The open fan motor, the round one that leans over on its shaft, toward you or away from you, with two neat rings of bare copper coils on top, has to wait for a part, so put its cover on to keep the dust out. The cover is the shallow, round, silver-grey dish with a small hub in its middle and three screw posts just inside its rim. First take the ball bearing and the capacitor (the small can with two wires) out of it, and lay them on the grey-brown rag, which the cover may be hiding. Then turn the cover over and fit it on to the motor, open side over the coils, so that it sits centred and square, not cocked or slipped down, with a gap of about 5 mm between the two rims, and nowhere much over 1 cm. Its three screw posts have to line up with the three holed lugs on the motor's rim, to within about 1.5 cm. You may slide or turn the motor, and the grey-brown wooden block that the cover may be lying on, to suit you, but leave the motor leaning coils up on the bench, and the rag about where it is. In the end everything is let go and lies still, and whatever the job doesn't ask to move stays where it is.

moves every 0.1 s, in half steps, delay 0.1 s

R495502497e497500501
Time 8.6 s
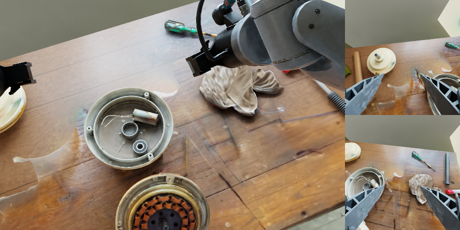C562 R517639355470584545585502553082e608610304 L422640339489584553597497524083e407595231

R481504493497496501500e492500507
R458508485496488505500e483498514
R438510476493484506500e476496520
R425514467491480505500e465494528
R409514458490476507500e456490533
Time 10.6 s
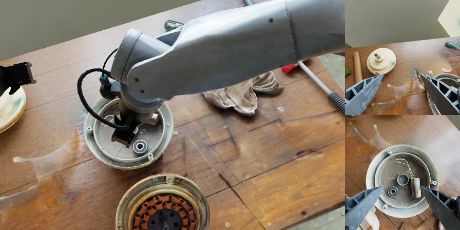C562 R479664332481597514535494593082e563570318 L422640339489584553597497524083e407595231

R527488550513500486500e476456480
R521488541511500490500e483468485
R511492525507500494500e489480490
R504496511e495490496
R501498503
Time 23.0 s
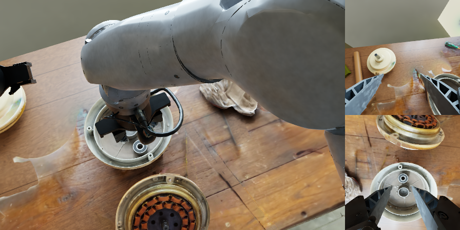C562 R482663323500600500412500452044e527545290 L422640339489584553597497524083e407595231

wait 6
R501512498
R501524498
R503534495
R503534495e509524533
R503534495e514524537
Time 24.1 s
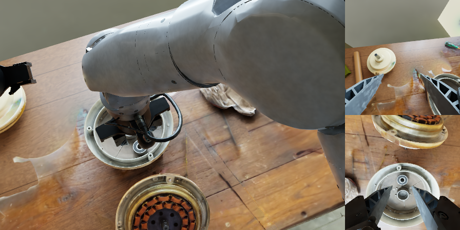C562 R482667323500600501412501452044e526547291 L422640339489584553597497524083e407595231

R499532493
R502532496
R500518500
R500516500e509516519
R499520502e509520524
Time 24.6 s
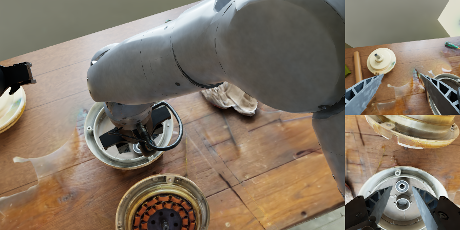C562 R482674322500600501412500452044e527552296 L422640339489584553597497524083e407595231

R498516499497500501476
R500506500498500499476
R499500502500500500487
R499500502500500500490
R497500501499500502490
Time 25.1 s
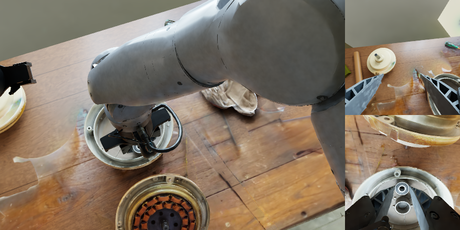C562 R482676322500600500413500452031e528554298 L422640339489584553597497524083e407595231

R497500501499500502490
R500488500
R500476500
R499468502
R499468502
R501468503
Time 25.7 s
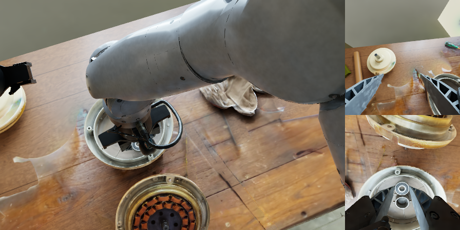C562 R482672322500600500413500452031e529551298 L422640339489584553597497524083e407595231

R502474501
R501474503
R500472500e515488500
R499468502e518486499
R500468500
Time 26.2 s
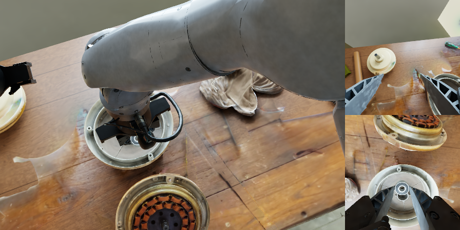C562 R482665322500600500413500451031e532548296 L422640339489584553597497524083e407595231

R502468501
R500474500
R500474500
R502472501
R501468503
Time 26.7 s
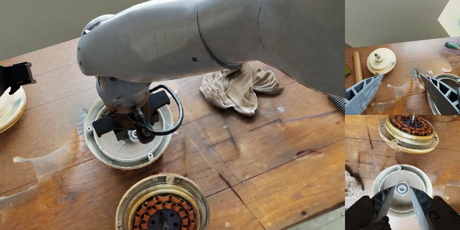C562 R482658322500600500413500452031e534544295 L422640339489584553597497524083e407595231

R499468502
R499468502
R499474502
R498486504
R499494502
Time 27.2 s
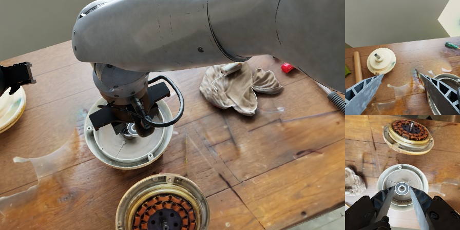C562 R482652322500600500413500452031e536541293 L422640339489584553597497524083e407595231

hold
hold
R502502519499504502490e505506509
R514514566498516508490e520524538
R542542628497530512490e540550571
R592576673494542513490e557578595
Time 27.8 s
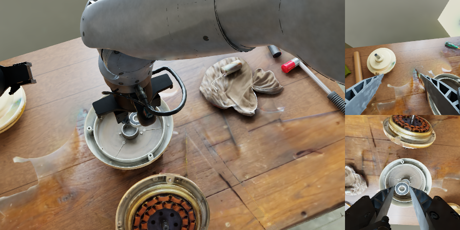C562 R483653331496600500410497457031e539545297 L422640339489584553597497524083e407595231

R651610687495550506490e572598597
R708634674497552497490e580610588
R736638633496548489490e581608568
R720620586498538486490e569590547
R650580543499524488490e546558525
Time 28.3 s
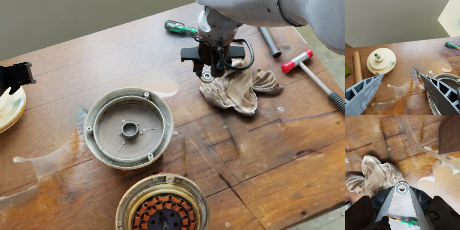C562 R526680371497600501400497495031e555566316 L422640339489584553597497524083e407595231

R565536512498510495490e520526509
R514508502
hold
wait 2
R500514500
R500526500
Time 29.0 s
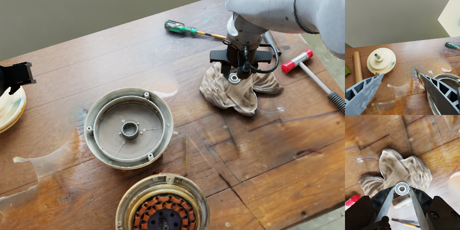C562 R539687375500600500400500502031e560573319 L422640339489584553597497524083e407595231

R501532498
R499524497
R498518499
R497514501
R498510499500500500514
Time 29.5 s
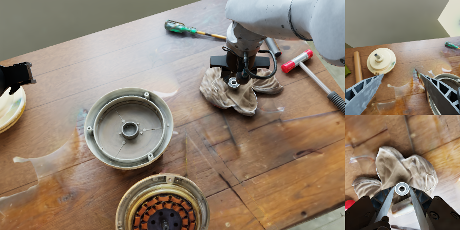C562 R540693375500600500400500502031e559577320 L422640339489584553597497524083e407595231

R496504498500500500514
R496502498500500500510
hold
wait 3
R498488499
R500476500
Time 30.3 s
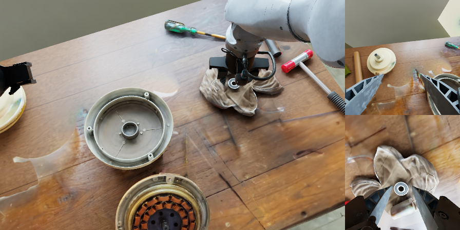C562 R540694374500600500400500502044e559577320 L422640339489584553597497524083e407595231

R499466502
R501466503
R504468502
R504470502
R504470502
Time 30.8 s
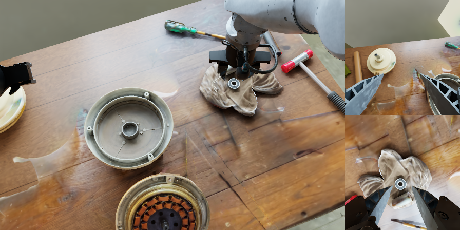C562 R539687374500600500400500502044e560572319 L422640339489584553597497524083e407595231

R504468502e518480495
R504466502e520480494
R502466501
R502468501
R502470501
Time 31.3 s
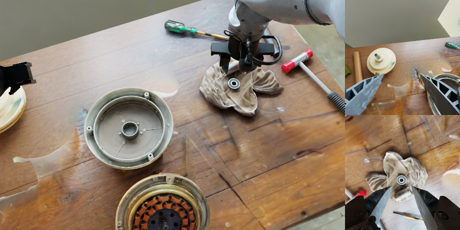C562 R539679374501600500400501502044e562568318 L422640339489584553597497524083e407595231

R502482501
R504492502
R504498500
R504498500
R504498500
R504498500
hold
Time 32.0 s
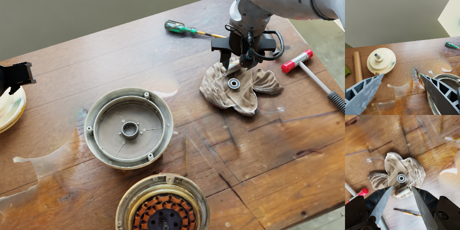C562 R539676374500600500400500502044e562566317 L422640339489584553597497524083e407595231

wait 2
R479494497501494503500e492494498
R424478487503480503500e465482490
R354456468506460507500e429466478
R298442437507444508500e399452462
R285442403506436505500e383448444
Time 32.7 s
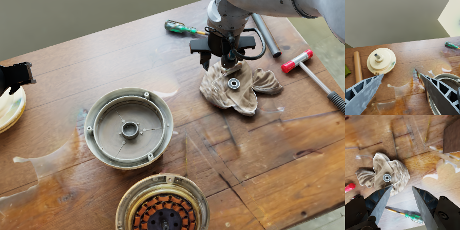C562 R521671370497600502401497484044e554561314 L422640339489584553597497524083e407595231

R296452370504432500500e375452427
R331470356503436493500e382460417
R372488357502442490500e397472417
R417500380501454489500e423482429
R457504423500472491500e452492451
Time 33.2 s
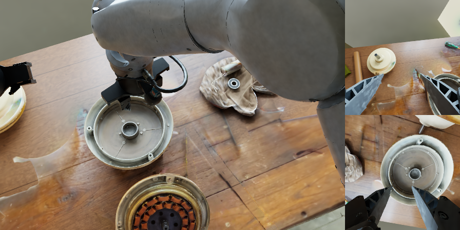C562 R480663339497600501422499437044e529552298 L422640339489584553597497524083e407595231

R482502467502488496500e480496477
R495500491
hold
hold
hold
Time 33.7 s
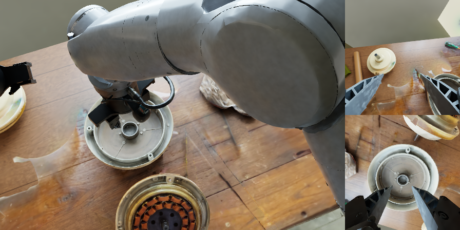C562 R476663332500600502428501431044e524551293 L422640339489584553597497524083e407595231

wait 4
R499512502497500501506
R499524502497500501506
R499532502
R501532503496500498500e513528535
R502532501e516528536
R499532497
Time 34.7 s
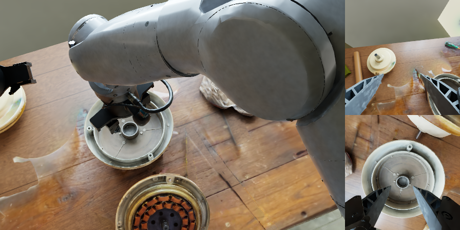C562 R476669332501600501429501430049e524555296 L422640339489584553597497524083e407595231

R500530500
R502526501
R502524501e509520519
R502516501500502500460e509514518
R500508500499502502460
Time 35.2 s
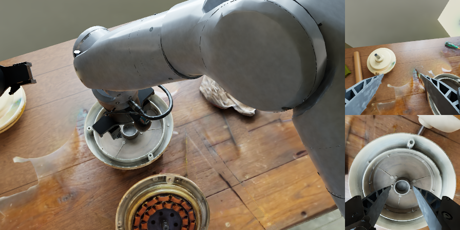C562 R476675332501600500429501430045e525560300 L422640339489584553597497524083e407595231

R500502500499502502461
R500502500500502500461
R500502500500502500461
R502498501500488500490
R502496501500476500490
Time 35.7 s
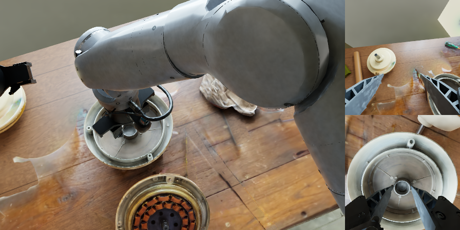C562 R476675332500600501429501429040e526560301 L422640339489584553597497524083e407595231

R501496498497470501490
R499498497497466501490
R498498499497466501490
R499498497497466501490
R498498499499464502490
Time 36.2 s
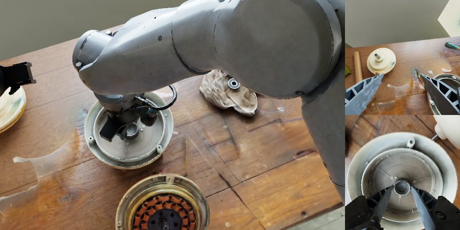C562 R476675332501600500454501411040e528561304 L422640339489584553597497524083e407595231

R498498499499464502490
R499498497497466501490e492492490
R500498500498466499490e483488483
R501496503503464499490
R497496503502464501490
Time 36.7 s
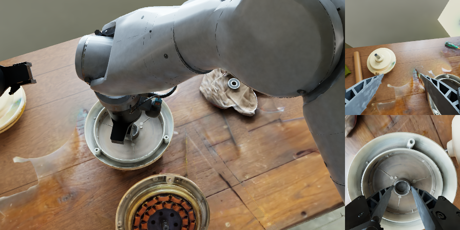C562 R476675332500600499487499401040e529561304 L422640339489584553597497524083e407595231

R499500502500468500490
R499502502500472500490
R499502502500484500514
R499500502500496500509
R500500500500500500507
